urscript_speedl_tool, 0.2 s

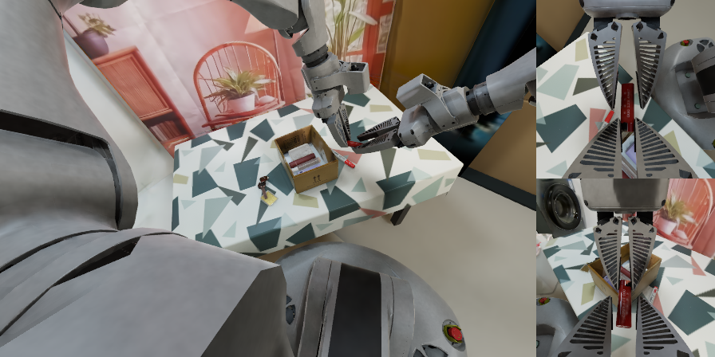R 163 470 445, -68 65 35, 46 0 89, 40. L 124 468 466, 27 95 -14, -46 0 -89, 21. Base. Head 25 54. Camera 643, -17 78 60, 98 22 0

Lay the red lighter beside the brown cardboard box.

speedl(in_tool([0.002, 0.006, 0.001, 0.00, 0.00, 0.00]), a=5) # right
rq_move(181) # right
speedl(in_tool([0.000, 0.000, 0.000, 0.00, 0.00, 0.00]), a=5) # left
rq_move(222) # left
set_base([0.000, 0.000, 0.00])
set_head([0.00, 0.00])
